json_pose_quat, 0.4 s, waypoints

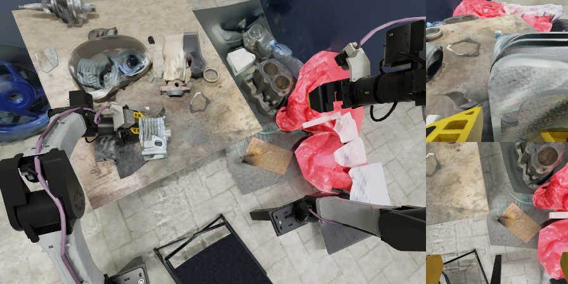R 275 -357 298, 44 2 -90, -2 -100 -3, 94. L 430 99 59, -10 -95 -29, -99 11 -4, 31. Camera 124 85 732, 26 -25 -93, -34 -93 16
{"right": {"position": [0.275, -0.357, 0.298], "rotation": [0.015, -0.974, 0.013, -0.225], "gripper": 0.094}, "left": {"position": [0.430, 0.099, 0.059], "rotation": [0.436, 0.525, -0.606, 0.409], "gripper": 0.031}}

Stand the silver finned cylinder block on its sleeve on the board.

{"left": {"position": [0.428, 0.101, 0.063], "rotation": [0.436, 0.525, -0.607, 0.408], "gripper": 0.000}}
